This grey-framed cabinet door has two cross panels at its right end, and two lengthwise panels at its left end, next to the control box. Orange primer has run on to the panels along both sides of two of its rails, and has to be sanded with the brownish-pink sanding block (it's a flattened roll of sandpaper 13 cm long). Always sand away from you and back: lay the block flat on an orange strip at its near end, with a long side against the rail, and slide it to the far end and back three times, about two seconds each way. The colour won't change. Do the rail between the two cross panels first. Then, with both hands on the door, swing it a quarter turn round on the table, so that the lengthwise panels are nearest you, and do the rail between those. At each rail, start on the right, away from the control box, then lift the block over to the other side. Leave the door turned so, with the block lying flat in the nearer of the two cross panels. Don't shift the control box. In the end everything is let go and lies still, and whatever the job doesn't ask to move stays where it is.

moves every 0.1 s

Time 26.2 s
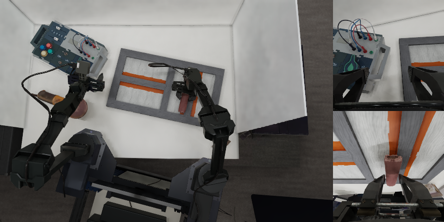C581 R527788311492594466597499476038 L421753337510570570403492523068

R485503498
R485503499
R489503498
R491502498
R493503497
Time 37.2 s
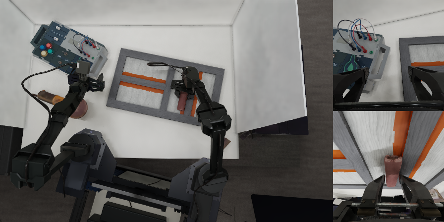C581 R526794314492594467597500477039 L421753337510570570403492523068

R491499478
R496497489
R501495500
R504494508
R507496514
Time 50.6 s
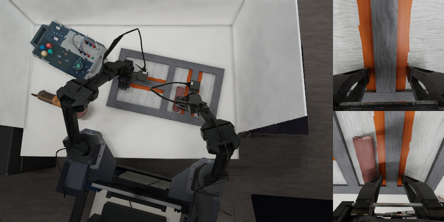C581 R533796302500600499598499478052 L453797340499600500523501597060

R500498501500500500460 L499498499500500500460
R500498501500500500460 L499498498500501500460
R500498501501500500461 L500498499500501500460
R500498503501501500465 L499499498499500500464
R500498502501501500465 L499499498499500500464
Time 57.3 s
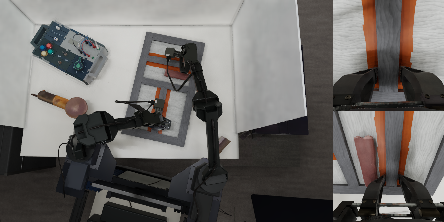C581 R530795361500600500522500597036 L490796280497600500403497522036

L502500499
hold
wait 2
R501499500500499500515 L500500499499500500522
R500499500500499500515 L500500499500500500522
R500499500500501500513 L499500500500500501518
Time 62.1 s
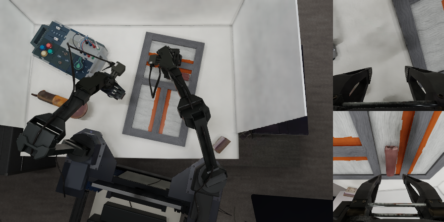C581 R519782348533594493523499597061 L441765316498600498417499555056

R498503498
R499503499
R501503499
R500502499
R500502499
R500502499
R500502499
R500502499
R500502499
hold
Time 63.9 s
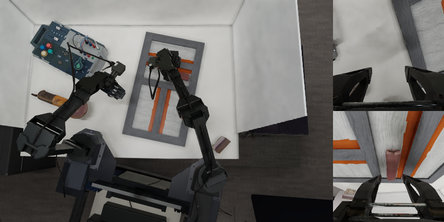C581 R518787347533594493522500597061 L441765316498600499417499556056

R501509500
R501510500
R501509500
R501509500
R502509500
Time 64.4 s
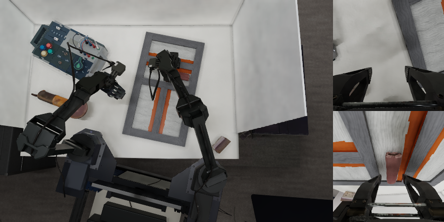C581 R518791347533594493522500597061 L441765316498600499417499556056

R502506501
R501503500
R501501501
hold
hold
hold
R501499501
R501499501
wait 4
R501499501
hold
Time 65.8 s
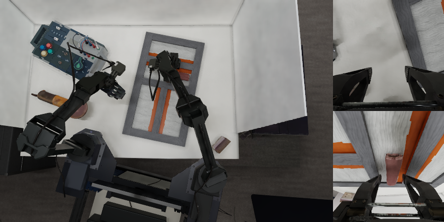C581 R518792347533594493522499597061 L441765316498600499417499556056

R501500501500501500460
R501500500500501500460
R501499501500500500460
R501499501500500500462
R500499501500500500462
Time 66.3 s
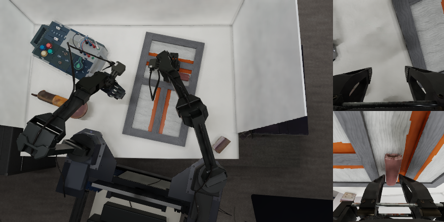C581 R518792347533594493523499597038 L441765316498600499417499556056

R500499501500500500462
R500486500
R500474499
R498472493501506500490
R495471487502512501490
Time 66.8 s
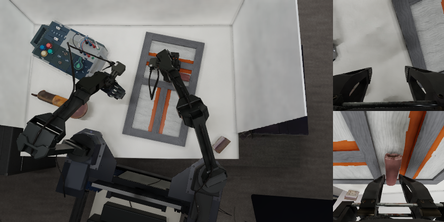C581 R519788345533594490528500596038 L441765316498600499417499556056

R492480477501518500490
R490487470501520500490
R489490467500520500490
R486490467501520501490
R486491467501520501490
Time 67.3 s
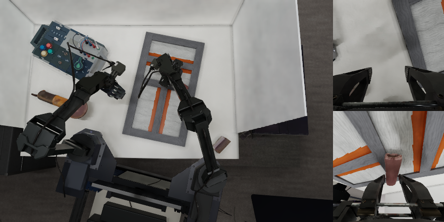C581 R517786334530593480556500583038 L441765316498600499417499556056

R486492467501521501490
R487493467501521501490
R488493466501521500490
R488493466501520500490
R487493466500520501490
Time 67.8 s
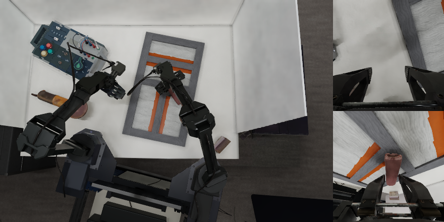C581 R514785321522593472581499558038 L441765316498600499417499556056

R487494466500520501490
R488495466500521501490
R488495465500521500490
R488495465501521500490
R488496465501521501490
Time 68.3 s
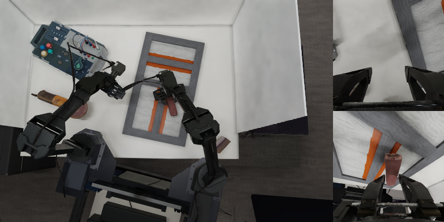C581 R510784306509594466597499523038 L441765316498600499417499556056

R489497464500520501490
R490497464500521501490
R490497465500520500490
R492498475500513500490
R493499477500511500490
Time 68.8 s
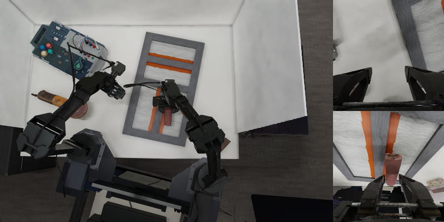C581 R506784294498594465600499493038 L441765316498600499417499556056

R494500478500512500490
R494500479500513500490
R496501484499507500490
R497504488
R499506490499501500490
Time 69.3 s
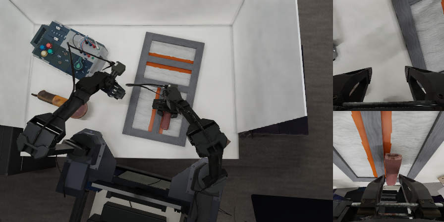C581 R505785289493594466598500480038 L441765316498600499417499556056

R499508490
R498509490
R499510490
R499512489499500499490
R500512489
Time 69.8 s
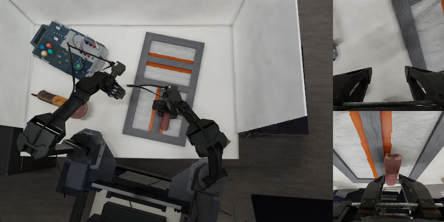C581 R504787289492594468598501478038 L441765316498600499417499556056

R500509489
R501506491
R501506491497499499490
R501506491497499499490
R501505491
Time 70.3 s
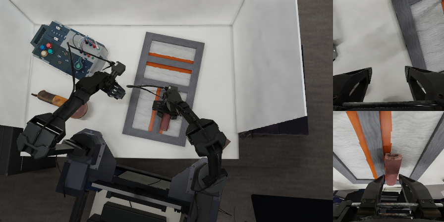C581 R504788288492594467597501478038 L441765316498600499417499556056

R500504493
R500503495
R500501497
hold
hold
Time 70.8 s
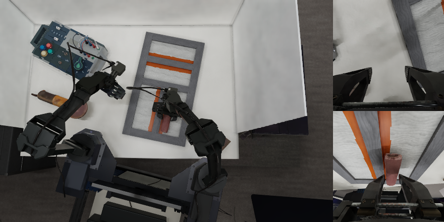C581 R504789286493594465598500478038 L441765316498600499417499556056

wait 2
R500503499
R499507498
R497510496
R496511496
R495508495
R496503496
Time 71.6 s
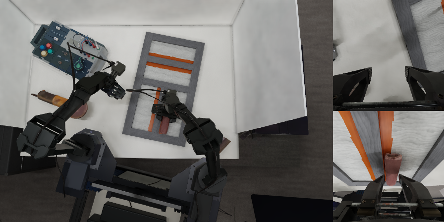C581 R503792284493593465598499478038 L441765316498600499417499556056

R497502498
R498500499
R500498505
R502497510
R504497516
R505499521
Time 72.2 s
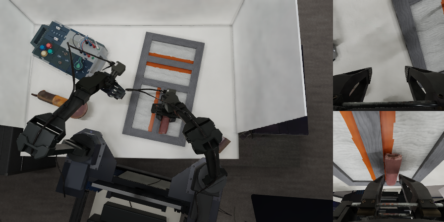C581 R503792286493593464598499479038 L441765316498600499417499556056

R506501525
R505502526
R506502527
R507501531
R509500536504501500490
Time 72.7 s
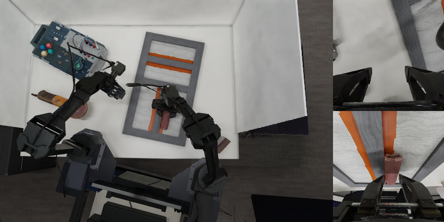C581 R504793290494592462598498481039 L441765316498600499417499556056

R511499540504502500490
R512498539504502500490
R512497537503502501490
R510497534503502501490
R509496532503501501490
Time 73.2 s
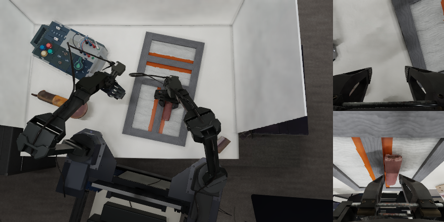C581 R507793303494593463598499479039 L441765316498600499417499556056

R507497529
R507497527
R506498525
R506498525
R504498516
